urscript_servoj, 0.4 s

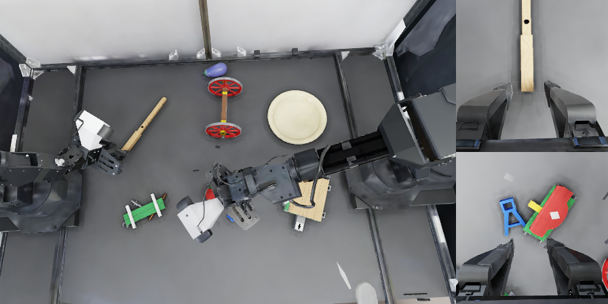R joints 9 16 7 -4 63 -21, -56 -38 107, 5 8 -100, 85 53 9, 37. L joints 5 -19 73 -112 -28 71, 113 265 47, 48 -33 -82, -57 -82 0, 37. Camera -162 -30 810, 31 -1 -95, -6 -100 -1
servoj([0.1647, 0.2846, 0.1197, -0.0697, 1.0992, -0.3672]) # right
rq_move(105) # right
servoj([0.0937, -0.3346, 1.2796, -1.9461, -0.4896, 1.2320]) # left
rq_move(104) # left

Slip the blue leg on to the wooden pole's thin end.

servoj([0.2072, 0.3826, 0.0946, -0.0090, 1.0752, -0.5396]) # right
rq_move(101) # right
servoj([0.0935, -0.3344, 1.2796, -1.9461, -0.4896, 1.2309]) # left
rq_move(98) # left
